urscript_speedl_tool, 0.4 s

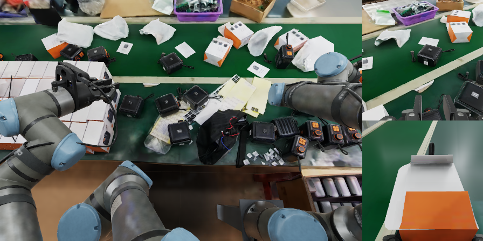R 690 615 425, 82 55 15, 18 0 -98, 61. L -247 519 366, 42 58 70, 85 0 -52, 30. Camera 752, -2 92 40, 100 2 0

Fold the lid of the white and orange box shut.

speedl(in_tool([-0.008, -0.003, 0.003, 0.00, 0.00, 0.00]), a=5) # right
rq_move(196) # right
speedl(in_tool([0.000, 0.000, 0.000, 0.00, 0.00, 0.00]), a=5) # left
rq_move(167) # left
